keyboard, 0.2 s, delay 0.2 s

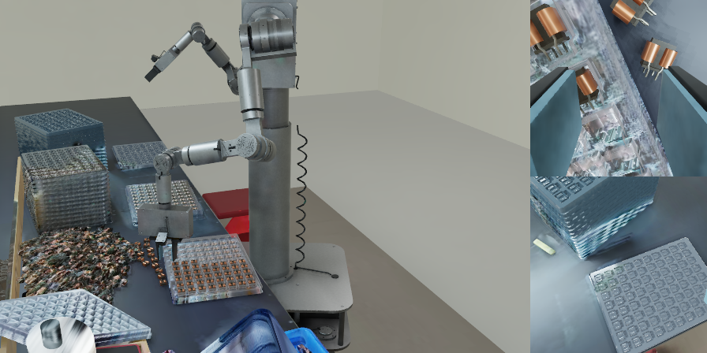R -480 481 2570, -72 69 6, 5 -3 100, 82. L -286 828 1601, 0 100 -3, -99 0 17, 34. Base. Camera 885, 0 34 94, 100 0 0

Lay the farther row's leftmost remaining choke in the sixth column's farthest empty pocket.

L> a24 r1 w5 e8
